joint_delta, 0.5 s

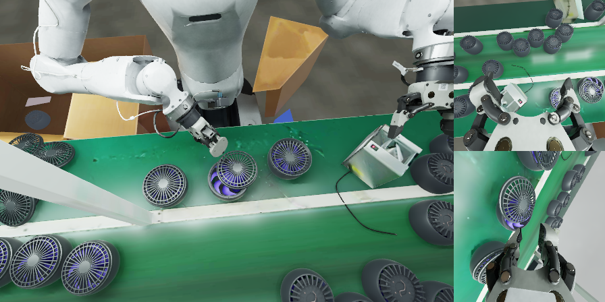R joints -70 -50 35 -133 -120 -51 38, 299 2 166, 48 54 -69, 52 47 72, 35. L joints 95 -53 -127 -128 34 -6 -71, 417 415 342, 81 -10 -57, -12 -99 1, 121. Camera 568 -9 724, -42 6 -90, 13 99 0

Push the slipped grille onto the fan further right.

R587500418514537507535499 L528533482507470509521500
